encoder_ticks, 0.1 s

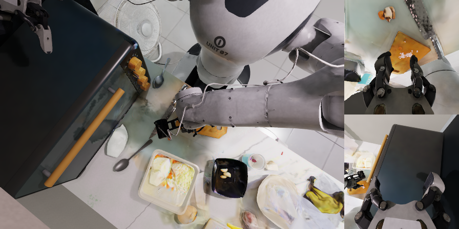R joints -82 17 128 -107 21 13 64, 456 -347 433, 80 20 -56, 26 -97 2, 120. L joints -50 -85 47 -106 -60 18 -43, 332 43 76, 0 0 -100, -64 -77 0, 47. Camera 448 53 771, -15 -10 -98, -56 83 0
1113,2243,3500,827,2283,2201,2776,120,1484,1083,2581,840,1366,2247,1553,47

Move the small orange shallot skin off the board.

1113,2243,3500,827,2283,2201,2776,120,1494,1082,2589,837,1370,2247,1567,21
